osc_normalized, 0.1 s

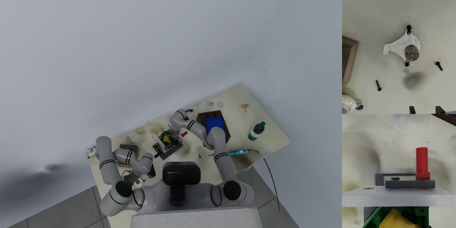R 382 -3 124, 0 8 -100, -81 -59 -4, 3. L 126 282 115, -13 45 -88, -96 -28 0, 39. Camera -146 48 1287, 54 -4 -84, -4 -100 2

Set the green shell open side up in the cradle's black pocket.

[-0.003, -0.005, -0.014, 0.000, 0.000, 0.000, 1.00, 0.000, 0.000, 0.000, 0.000, 0.000, 0.000, -0.21]
